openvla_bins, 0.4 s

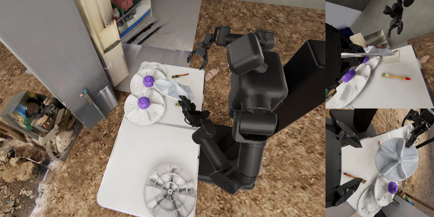R 229 -317 1301, -43 80 42, -74 -58 34, 108. L 121 -71 1121, -31 -57 76, -29 82 49, 14. Camera 1127, 0 -51 -86

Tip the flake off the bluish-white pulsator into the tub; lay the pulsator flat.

128 128 128 128 128 128 255 134 110 118 107 118 135 0
